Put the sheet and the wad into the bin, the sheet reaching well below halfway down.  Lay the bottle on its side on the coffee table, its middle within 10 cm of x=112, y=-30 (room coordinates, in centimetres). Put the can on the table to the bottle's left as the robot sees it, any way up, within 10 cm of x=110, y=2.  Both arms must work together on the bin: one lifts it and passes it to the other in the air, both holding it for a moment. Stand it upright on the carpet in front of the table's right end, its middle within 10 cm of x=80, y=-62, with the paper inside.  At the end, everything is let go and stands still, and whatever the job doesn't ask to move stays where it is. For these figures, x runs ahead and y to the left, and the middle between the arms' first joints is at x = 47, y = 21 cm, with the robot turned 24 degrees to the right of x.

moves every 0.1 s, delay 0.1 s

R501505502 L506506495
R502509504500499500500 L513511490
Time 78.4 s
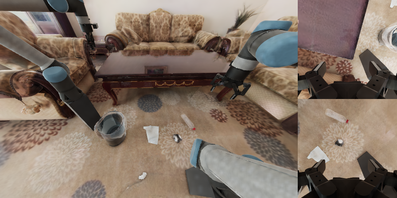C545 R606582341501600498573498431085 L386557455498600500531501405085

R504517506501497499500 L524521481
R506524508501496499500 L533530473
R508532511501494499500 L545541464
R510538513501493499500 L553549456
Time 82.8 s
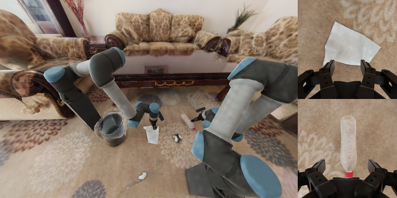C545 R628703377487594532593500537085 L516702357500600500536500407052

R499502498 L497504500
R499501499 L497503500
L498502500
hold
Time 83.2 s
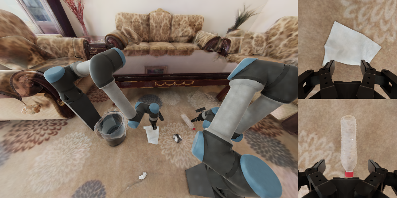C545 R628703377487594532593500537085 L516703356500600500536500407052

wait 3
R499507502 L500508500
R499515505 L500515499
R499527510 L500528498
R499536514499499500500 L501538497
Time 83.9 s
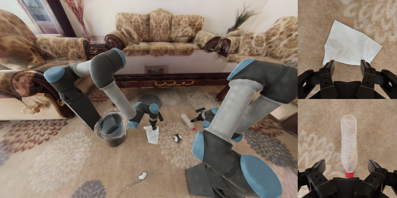C545 R628705378487594532593500537085 L515706356499600500536500407052

R499544517 L501546496500499499500
R499549519 L502551495
R498551520 L502554495
R497552520 L502555495
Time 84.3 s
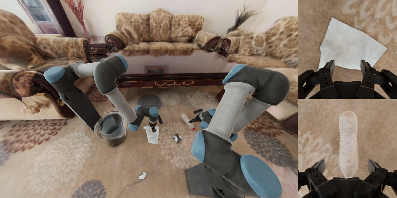C545 R628717382486594531593501538085 L515719355499600500536500407052

R496549519 L502552496
R495546517 L502548497
R495540515 L502541498
R495534512 L502535499
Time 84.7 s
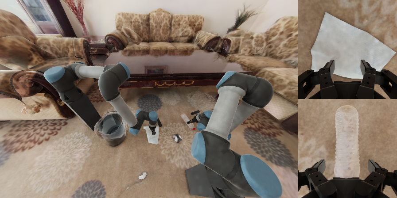C545 R627727386486594531593501538085 L515730355500600500536500407052

R496527510 L502527499
R497520508 L502521500
R498514505 L503514500
R499509504 L503509500
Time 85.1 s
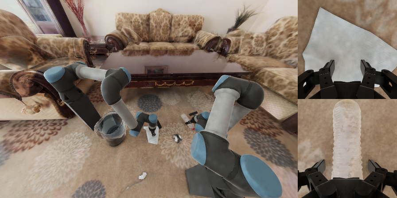C545 R626734388486594531593501538085 L515736354500600500536500407052

R500504502500500499460 L503504500500500499460
R500502502500500499460 L502501500500500499460
R500500502500500499460 L502499500500500499460
L502499500
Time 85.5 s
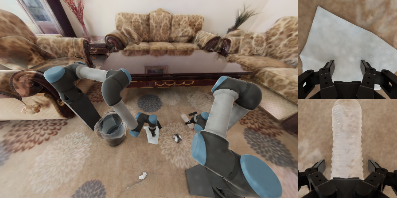C545 R626735388487594531593501538072 L515737354500600500536500407044

R500500501500500500460 L502499500500500500460
R500500501500500500460 L500498500500500500471
R500500500500500500460 L499497501500500500484
R500500500500500500460 L498495502500500501488
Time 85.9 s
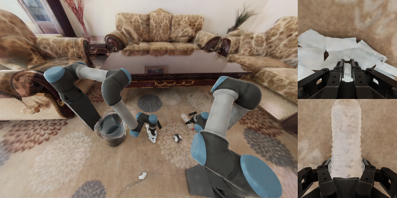C545 R626735388487594531593500538056 L516736354501600500536499407012

R500500500500500500460 L499496502500500501488
L499496501500500501488
L499497501
L499498502
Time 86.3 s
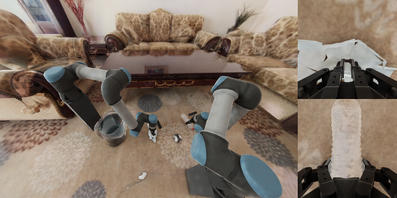C545 R626735388487594531593500538056 L516736354501600500536499407012

L499498502
L499499502
L500499501
L500499501
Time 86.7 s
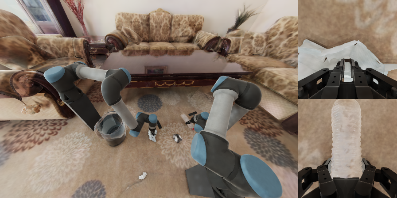C545 R626735388487594531593500538056 L516736354500600500536500407012

hold
hold
hold
R500492501 L499488501
R500483502 L498478501
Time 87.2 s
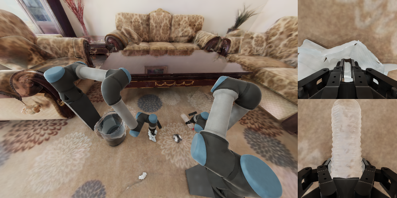C545 R625734388487594531593500538056 L516735354500600500536500407012

R499469504 L496459501
R499456505 L495443500
R499440508 L493423500
R499428509 L492408499
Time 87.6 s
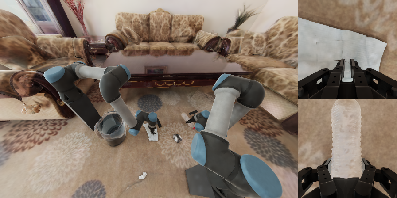C545 R625725390487594531593501538056 L514724355500600500536500407012

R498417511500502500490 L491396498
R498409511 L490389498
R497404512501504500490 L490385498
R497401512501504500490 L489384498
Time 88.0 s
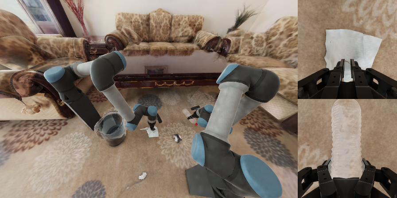C545 R625708392487594531593501537056 L512702354500600500536500407007

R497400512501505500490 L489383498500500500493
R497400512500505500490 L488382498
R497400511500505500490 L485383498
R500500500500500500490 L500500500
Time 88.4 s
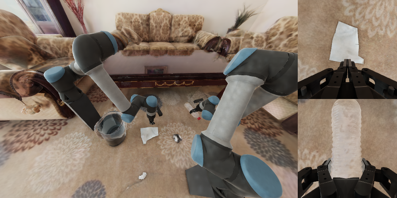C545 R625684395488594532594501533056 L510675354500600500536500407001

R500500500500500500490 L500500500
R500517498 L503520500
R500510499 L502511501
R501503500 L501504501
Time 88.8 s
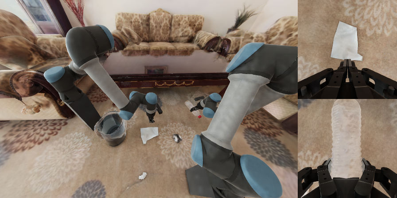C545 R624684395488594531594501533056 L509674353500600500536500407001

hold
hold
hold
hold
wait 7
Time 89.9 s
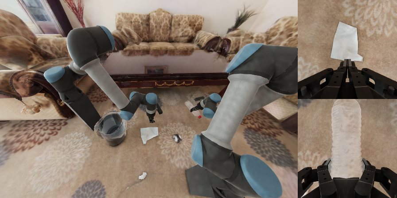C545 R625684395488594532594501533056 L510675354500600500536500407001

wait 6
L496503500500509500540
L493506501500517500540
L492512501500528500540
L493517501500535500540
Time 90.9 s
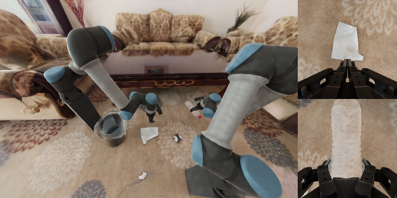C545 R625684395488594532594501533056 L509675354500600500528500404009

L494520501500540500540
L496522500500543500528
L497522500500544500513
L497522500500545500511
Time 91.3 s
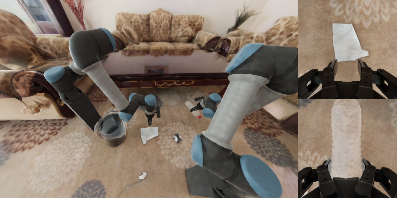C545 R625684395488594532594501533056 L507680354500600500495500400045

L498522499500545500507
L499521499500546500500
L500522499500546500500
L500522499500546499500
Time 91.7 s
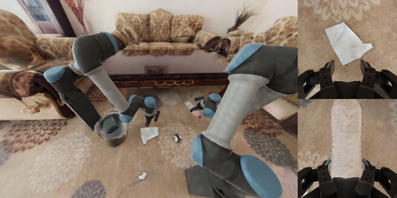C545 R625685395488594531594501533056 L507686354499600500454500411052

L500523499500545499500
L500524499499545499500
L501529499500541500500
L501533499500536500500
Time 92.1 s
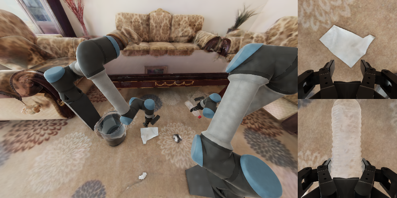C545 R625685395488594531594501533056 L506691354499600500428500430052

L501534499500526500500
L501534499500517499500
L501528499500509499500
L501523499500505499500
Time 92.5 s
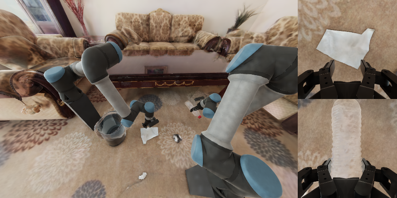C545 R625685395488594531594501533056 L506700354499600500415500447052

L501515499
L501509499
L501504499
L501502499
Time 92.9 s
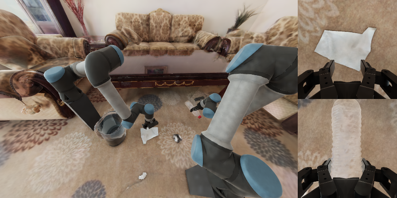C545 R625685395488594531594501533056 L506703354500600500414500448052

hold
hold
hold
hold
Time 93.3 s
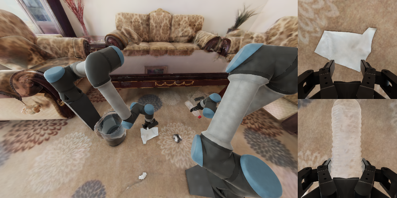C545 R625684395488594531594501533056 L507704354500600500414500449052

hold
L501507500
L501514501
L501527501499498500500
L501538502
L501547502
L501552502499497500500
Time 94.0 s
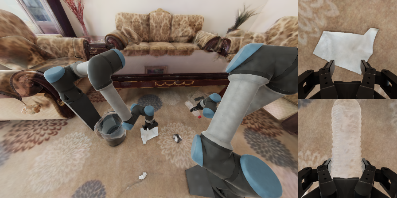C545 R625684395488594531594501533056 L507712354500600500415500448052

L501555502500497500500
L500556503500497500500
L500553503
L500549503
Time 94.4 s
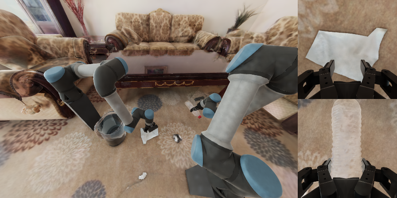C545 R625684395488594531594501533056 L507723354500600500416500446052

L500542503
L500536502
L500528502
L500522502
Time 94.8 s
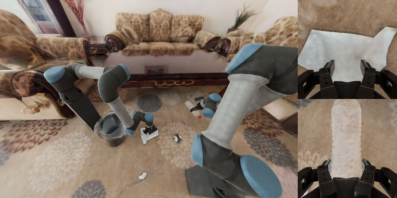C545 R625684395488594531594501533056 L507734354500600500416500446052

L500515502
L500510502
L500506502500499501460
L500502502500499501460
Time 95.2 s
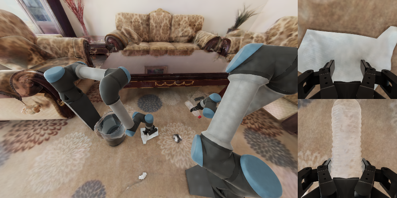C545 R625684395488594531594501533056 L507736354500600500416500446052

L499501502500499501460
L499501502
L499501502500499500460
L499500501500500500471
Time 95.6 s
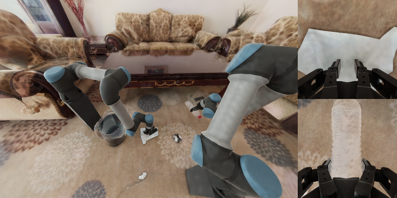C545 R625684395488594531594501533056 L507737355500600500416500445014

L499500501500500500486
L499500500500500500487
L499500500500500500487
L499500500500500500487
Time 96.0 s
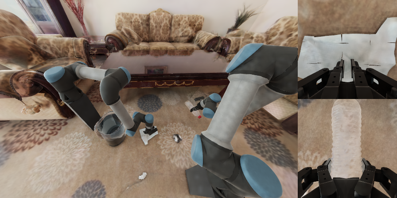C545 R625684395488594531594501533056 L507737355500600500416500445013

hold
hold
hold
hold
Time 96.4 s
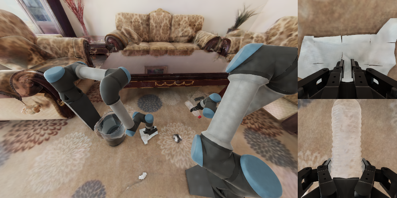C545 R625684395488594531594501533056 L507737355500600500416500445013

hold
hold
hold
hold
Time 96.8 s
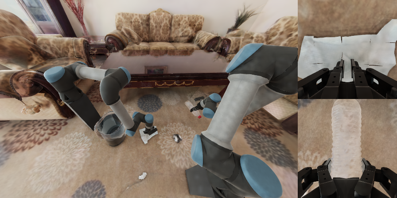C545 R625684395488594531594501533056 L507737355500600500416500445013

hold
hold
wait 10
R499494501 L500489499
R499488502 L499479499
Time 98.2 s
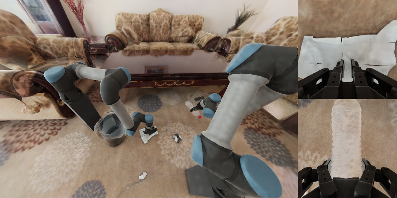C545 R625684395488594532594501533056 L507737355500600500416500445013

R499478504 L498461500
R499470505500501500490 L496446500
R498460506 L494427500
R498452508500502500490 L493413500
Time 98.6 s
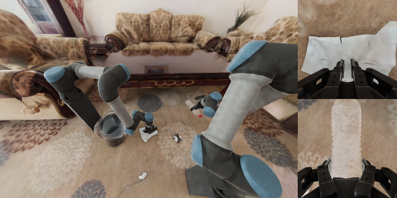C545 R624678396489594532595501532056 L506725355499600500416500445013

R498442509500503500490 L492402500
R498435511500504500490 L491394500
R498429512500504500490 L490390500
R497425513500504500490 L490388501
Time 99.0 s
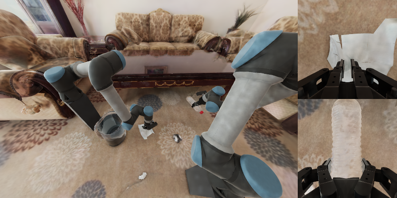C545 R624665398489594532595501530056 L504704355499600500416500445013

R497423515500505500490 L489387501
R497422516500505500490 L489387501
R497421518500505500490 L487387501
R496421519500505500490 L485387500
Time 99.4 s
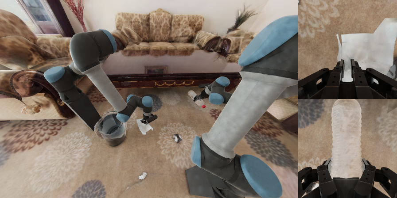C545 R623644403491594532597501526056 L502673355500600500416500445013

R496422521500505500490 L479389500
R495422523500506500490 L473390499
R495424527500506500490 L461395498
R494425530500506500490 L451400497
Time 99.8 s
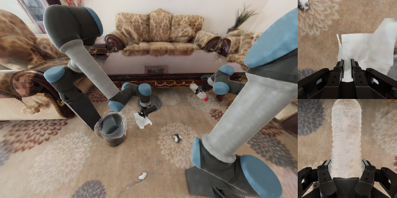C545 R622628407492594533598501522056 L497650355500600500416500445013

R493427534500506500490 L437410496
R492428538500506500490 L426419495
R491431542500506500490 L414433494
R491434546501506500490 L405445493
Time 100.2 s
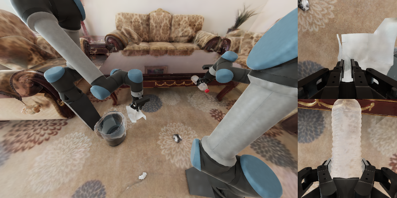C545 R620611416494594533599501517056 L482628353500600500416500445013

R490439551501506500490 L398460492
R489444555500506500490 L394471492
R488451560500506500490 L391484492
R487456564500506500490 L390494492
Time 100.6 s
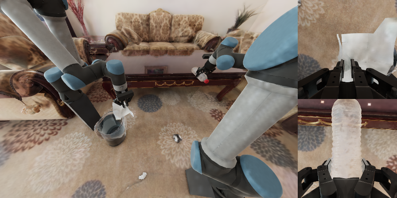C545 R618595430496594534599500511056 L454618350500600500416500445013

R486464568500506500490 L393514494
R485470571500506500490 L398530495
R485478574499506500490 L415554498
R485485576499505500490 L430573500
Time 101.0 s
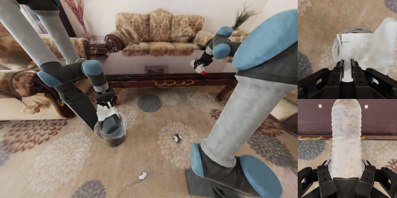C545 R614586447498594534600500506056 L429625348500600500416500445013

R485492577499505500490 L452589503
R484498578500505500490 L468599505
R485503576500504500490 L480605507
R485507574500504500490 L487608508
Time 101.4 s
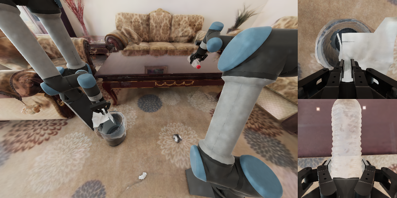C545 R611584463499594534600500503056 L421644348500600500416500445013

R486513568500503500490 L490610508
R487518563499503500490 L492611509
R488525554 L493611509
R490531547 L494610508
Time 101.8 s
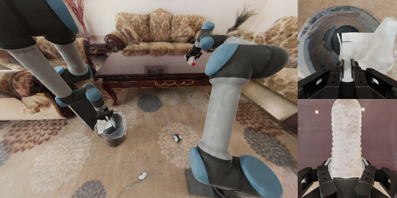C545 R607587480500594535600500500056 L419674350500600500416500445013

R492536537 L494604508
R494539529 L494598508
R496539521 L495588508
R497538515 L495579507
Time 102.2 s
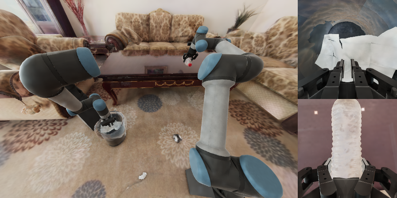C545 R605595488500594534600500500056 L418698351500600500416500445013

R498534510 L496567506
R499531507 L497558505
R499527504 L498546504
R499523503 L499536503
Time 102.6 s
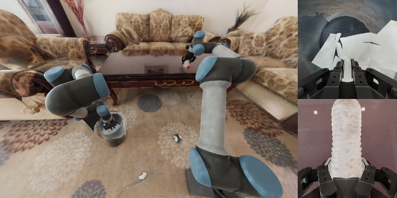C545 R605601490500594534600500499056 L417711352500600500416500445013

R499519501 L499525502
R500515501 L500517502
R500512500500501500520 L500510501499500500527
R500509500500501500520 L500505501499500500527
